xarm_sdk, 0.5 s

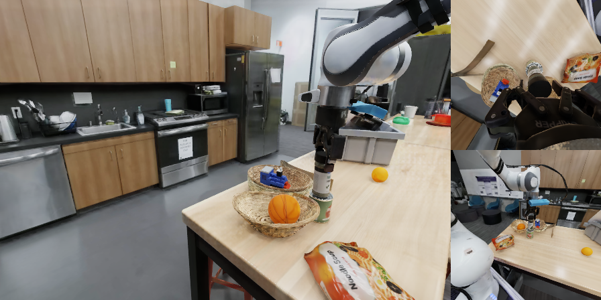R 448 -8 170, 0 0 -100, -86 51 0, 75. Camera 71 502 400, 84 -44 -31, -47 -88 0
arm.set_servo_cartesian([447.8, -7.9, 169.8, -179.8, 0.1, -120.8])
arm.set_gripper_position(722)

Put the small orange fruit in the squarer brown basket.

arm.set_servo_cartesian([450.1, -41.8, 243.0, -179.4, 0.1, -120.4])
arm.set_gripper_position(732)
